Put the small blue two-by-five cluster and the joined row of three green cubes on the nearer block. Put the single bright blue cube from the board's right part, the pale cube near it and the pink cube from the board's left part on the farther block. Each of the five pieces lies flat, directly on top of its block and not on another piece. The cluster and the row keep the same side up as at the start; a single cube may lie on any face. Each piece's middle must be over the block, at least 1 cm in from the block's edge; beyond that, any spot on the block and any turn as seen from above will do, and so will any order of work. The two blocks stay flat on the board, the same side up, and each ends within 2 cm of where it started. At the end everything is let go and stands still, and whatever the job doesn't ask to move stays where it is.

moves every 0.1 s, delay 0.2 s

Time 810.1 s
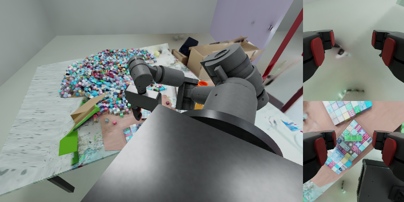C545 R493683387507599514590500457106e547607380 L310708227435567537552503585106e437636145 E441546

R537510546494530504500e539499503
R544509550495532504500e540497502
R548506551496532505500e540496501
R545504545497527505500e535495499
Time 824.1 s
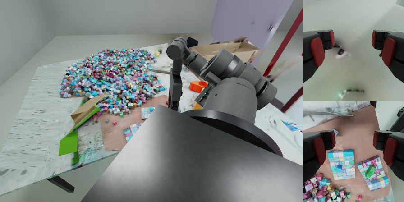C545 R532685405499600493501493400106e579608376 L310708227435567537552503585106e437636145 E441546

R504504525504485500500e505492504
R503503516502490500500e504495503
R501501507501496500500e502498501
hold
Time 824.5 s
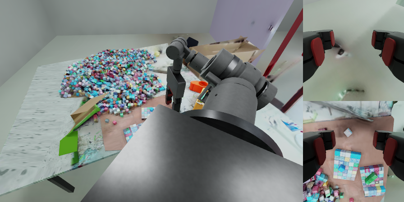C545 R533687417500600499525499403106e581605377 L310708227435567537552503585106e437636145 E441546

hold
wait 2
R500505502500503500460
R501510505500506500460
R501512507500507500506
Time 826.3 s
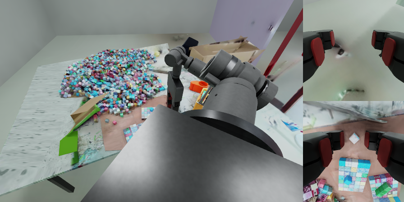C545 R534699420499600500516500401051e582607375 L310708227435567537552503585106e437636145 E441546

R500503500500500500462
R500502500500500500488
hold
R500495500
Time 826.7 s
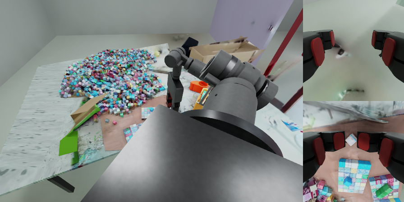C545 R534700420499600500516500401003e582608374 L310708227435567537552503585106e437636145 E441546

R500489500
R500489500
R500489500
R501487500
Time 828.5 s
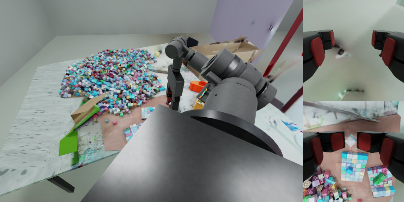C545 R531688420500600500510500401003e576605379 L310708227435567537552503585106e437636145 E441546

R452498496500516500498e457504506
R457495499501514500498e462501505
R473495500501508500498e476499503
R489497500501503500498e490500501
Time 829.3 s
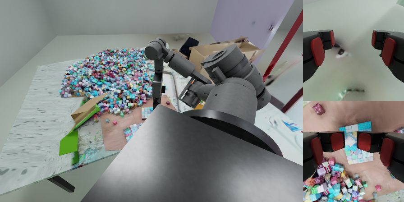C545 R508688418499600500485499401003e558607381 L310708227435567537552503585106e437636145 E441546

R501506500
R502512500
R502508499
R501508499
R501512500
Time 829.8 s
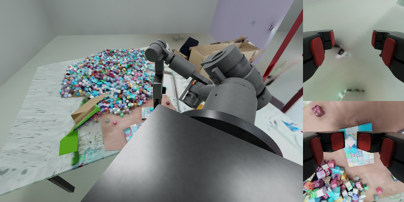C545 R510690418500600500485500401003e559608380 L310708227435567537552503585106e437636145 E441546

R501508500
R500505500
R500505500
R500504500
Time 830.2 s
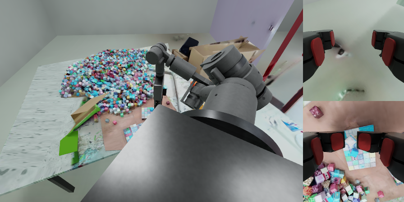C545 R511693418500600500485500401003e560609380 L310708227435567537552503585106e437636145 E441546

R500503500
R500498500500500500540
R500494500500500500540
R500492500500500500540
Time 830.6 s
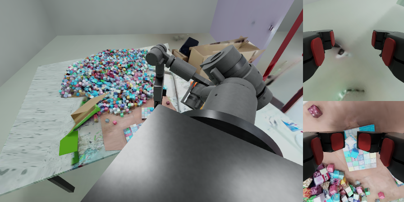C545 R511695418500600500484500401025e560609379 L310708227435567537552503585106e437636145 E441546

R499491500500500500540
R500489500500500500540
R500487500500500500525
R500489500500500500510
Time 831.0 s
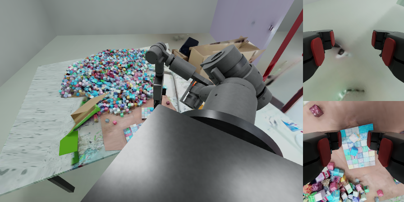C545 R510691418500600500485500401099e559608380 L310708227435567537552503585106e437636145 E441546

R500489500
R500487500
R500486500
R500491500
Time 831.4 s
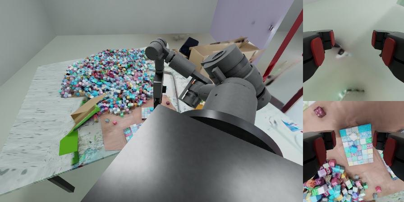C545 R510686418500600500485500401106e558607381 L310708227435567537552503585106e437636145 E441546

R499497500
hold
hold
hold
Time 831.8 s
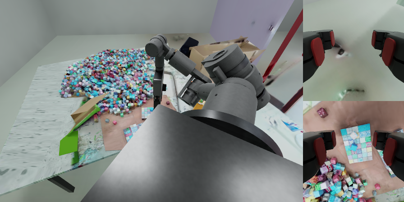C545 R510684418500600500485500401106e555607382 L310708227435567537552503585106e437636145 E441546

R478503495500501502500e491502499
R422509479500501509500e468507494
R363509457500501516500e445510487
R334500436498501520500e433506481
R402496457498500512500e460502488
R421489458499499510500e467499488
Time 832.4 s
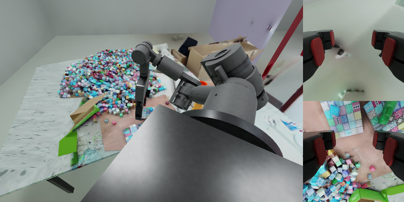C545 R461686402480598499482496402106e541608378 L310708226435567537552503585106e438636144 E441546

R427488459499500509500e469498488
R460492475499500505500e483499493
R492498494
hold
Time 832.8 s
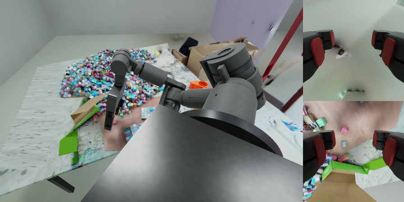C545 R433682386468595497485492401106e528609374 L311708226435567537552503585106e438636144 E441546

hold
hold
hold
hold
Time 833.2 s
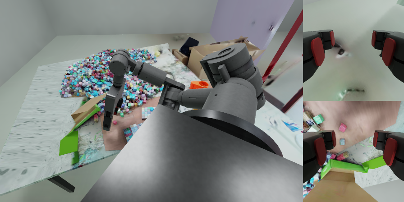C545 R435682387469595497484492402106e527609373 L311708227435567537552504585106e437636145 E441546

R498505496
R497509492
R498508493
R497508493
R497510492
R498509493
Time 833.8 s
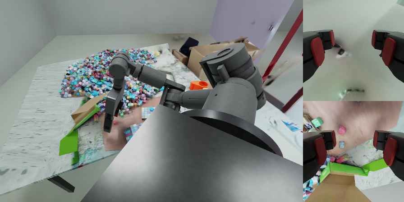C545 R435686385470595498483492402106e527610372 L311708227435567537552504585106e437636145 E441546

R497510497
R496512499
R498507500
R499504500
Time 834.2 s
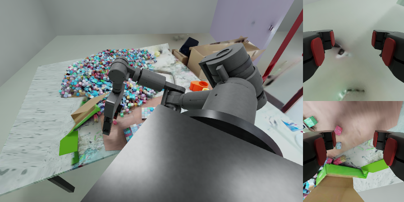C545 R434689383470595498483492402106e527611371 L311708227435567537552504585106e437636145 E441546

R498505500
R498505500
R499504499
R500502495
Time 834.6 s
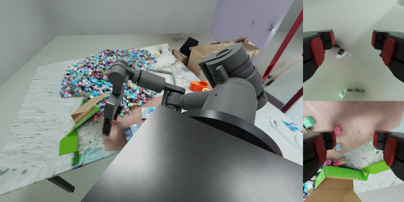C545 R433692383470595498483492402106e527612370 L311708227435567537552504585106e437636145 E441546

R500500491
R501500490
R500500490
R501501494
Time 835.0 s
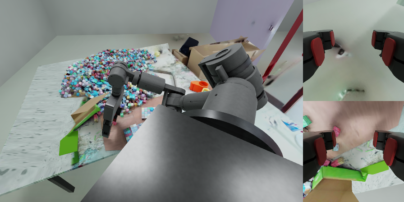C545 R432692380469595498483492402106e528613369 L311708227435567537552504585106e437636145 E441546

R502495498
R504489500
R504490500
R503489500
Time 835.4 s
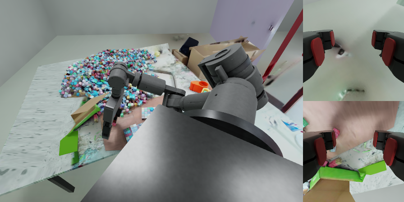C545 R433691378470595498484492402106e528613368 L311708227435567537552504585106e437636145 E441546

R504488500
R503492500
R503491501
R504488500
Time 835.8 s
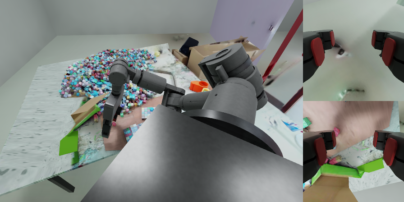C545 R434687378469595498484492402106e527612369 L311708227435567537552504585106e437636145 E441546

R502492500
R501498500
hold
hold
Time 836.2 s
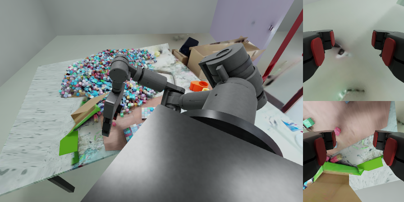C545 R435683378469595498484492402106e527612370 L311708227435567537552504585106e437636145 E441546

hold
R500501504500498500500e501499502
R503504515502493499500e500495505
R506506526504488498500e500492508
R507506531505487497500e499489510
R507505531505488497500e499489510
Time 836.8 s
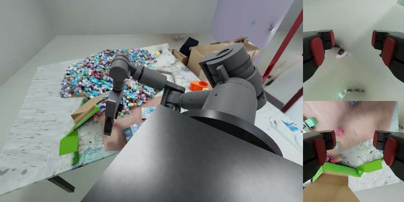C545 R437685382471596497491494401106e527610371 L311708227435567537552504585106e437636145 E441546

R505503519503492499500e500493506
R502501508e501498502
R500500502
hold
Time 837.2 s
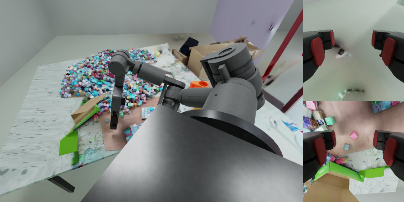C545 R440686393474597499505500400106e527607375 L311708227435567537552504585106e437636145 E441546

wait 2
R497505500500503502460
R494510499500506505460
R494512499500507505500
R495514499500507504505
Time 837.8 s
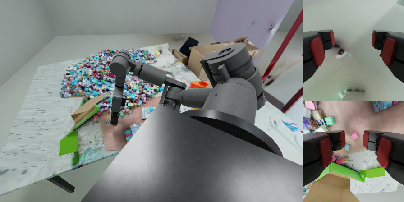C545 R438688392471596500501500400061e530609374 L311708227435567537552504585106e437636145 E441546

R495513500500504503493
R496512500499501501506
R496512500500500500512
R495512500
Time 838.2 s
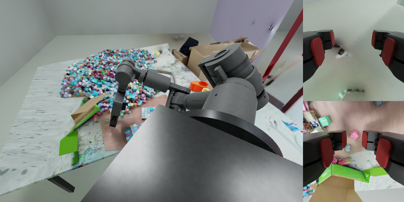C545 R437693393467594502494500400060e534613371 L311708227435567537552504585106e437636145 E441546

R496509500
R498507500500500500510
R499504500
R499503500
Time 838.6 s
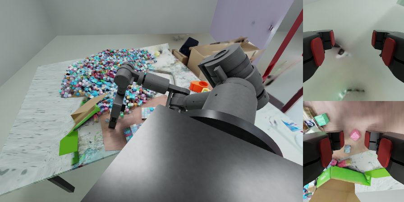C545 R435697393467594502494500400066e533614370 L311708227435567537552504585106e437636145 E441546

R499503500500500500486
R499503500500500500490
R499503500500500500466
R499503500500500500460
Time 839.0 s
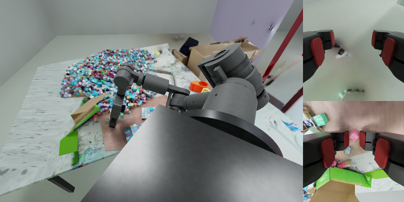C545 R434698393467594502494500400041e533614370 L311708227435567537552504585106e437636145 E441546

R499502500500500500490
hold
R502495500
R504489500
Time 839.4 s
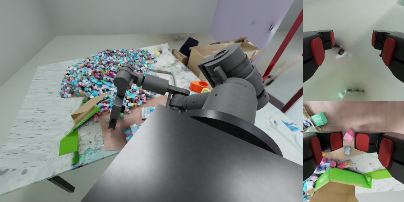C545 R434699393467594502494500400003e533615370 L311708227435567537552504585106e437636145 E441546

R504489500
R504488499
R505487500
R505487500
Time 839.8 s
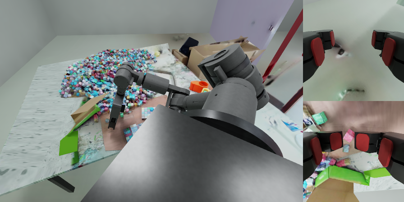C545 R435695392466594502495500400003e533614370 L311708227435567537552504585106e437636145 E441546

R504489500
R504489500
R505488500
R505487500
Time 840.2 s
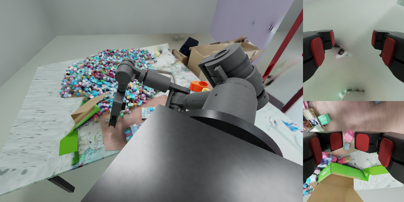C545 R436691392466594502495500400003e533613371 L311708227435567537552504585106e437636145 E441546

R504489500
R502495500
hold
hold
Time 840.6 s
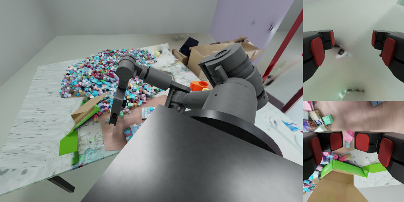C545 R438686392466594502495500400003e534612372 L311708227435567537552504585106e437636145 E441546

hold
R506501502e503501501
R521504509498499499498e513503502
R540507518497497499498e525505503
R556507524498495499498e537507503
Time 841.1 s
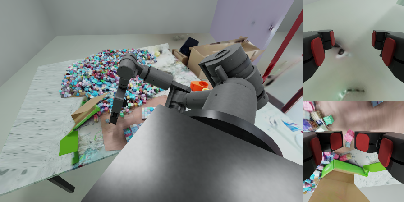C545 R441686393466594500496498400003e538613373 L311708227435567537552504585106e437636144 E441546

R568506529499495499498e544506502
R571501531500495500498e546504501
R570498529501494501498e544501500
R563495525502494501498e539499499
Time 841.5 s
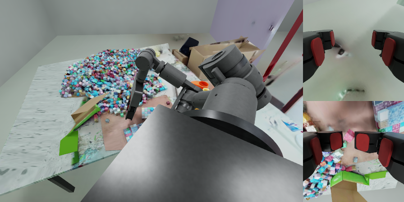C545 R468688405467594496503497400003e553615374 L311708227435567537552504585106e437636145 E441546

R550493519502496500498e530497500
R530494513e517497500
R512498505e507499500
hold
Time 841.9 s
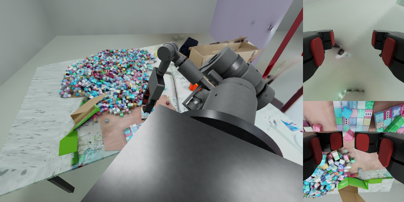C545 R488686414467594497508500400003e565615374 L311708227435567537552504585106e437636145 E441546

hold
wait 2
R498504499
R496509498
R495511498
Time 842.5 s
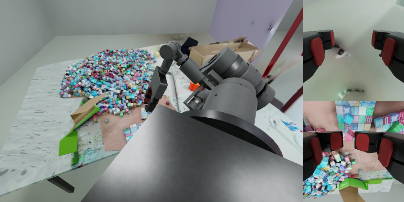C545 R490686415467594497508500400003e567615374 L311708227435567537552504585106e437636144 E441546

R496511498500499500498
R496510499
R496510500
R497508500
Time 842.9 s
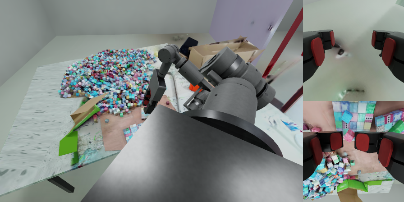C545 R488690414467594497509500400003e566616372 L311708227435567537552504585106e437636145 E441546

R498506500
R498504500
R499503500
R501498500500500500540
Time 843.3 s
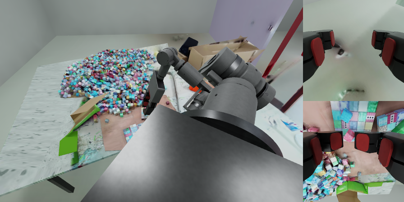C545 R487693414467594497509500400003e566617371 L311708227435567537552504585106e437636145 E441546

R502495500500500500540
R502493501500500500540
R503492500500500500540
R504489500500500500540
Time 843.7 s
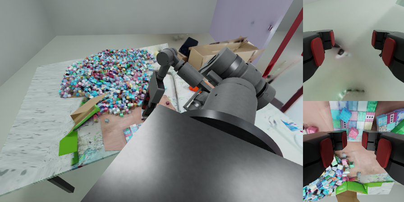C545 R487693413467594496510499401053e566617371 L311708227435567537552504585106e437636144 E441546

R505487500500500500527
R504487501500500500513
R504488501
R505488501
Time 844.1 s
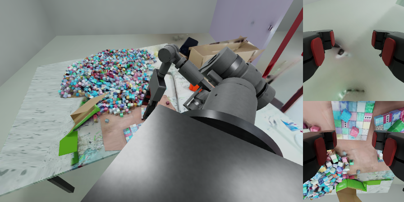C545 R488687413467594496510499401106e566615373 L311708227435567537552504585106e437636145 E441546

R505487500
R503490500
R501496500
hold
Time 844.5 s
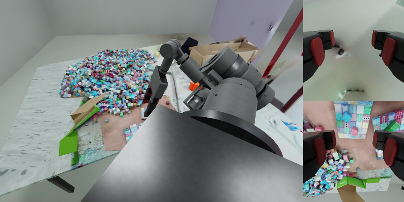C545 R490683413467594496510500401106e567614375 L311708227435567537552504585106e437636145 E441546

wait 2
R507498508501500499500e500497503
R526493527502499495500e498488512
R546486542502497492500e497477522
R556480545502497491500e498472524
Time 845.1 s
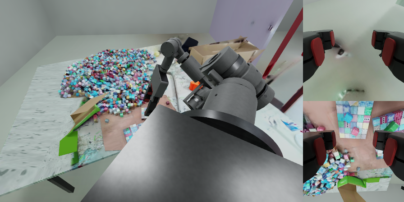C545 R494681418469595497511500401106e566611377 L311708227435567537552504585106e437636144 E441546

R553479536500498493500e500474521
R536485520499499496500e501482513
R514493508e501493505
R503498502
